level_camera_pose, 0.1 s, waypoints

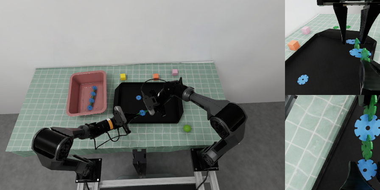R 40 803 371, -37 93 -3, -41 -14 90, 31. L -47 791 326, 84 30 46, 44 13 -89, 1. Camera 932, -1 87 49, 100 1 0
R510701343463593497459486590031 L488698331584530546544513411001

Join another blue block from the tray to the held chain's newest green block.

R510701342462593499460485590025 L488698332584530545543513411000
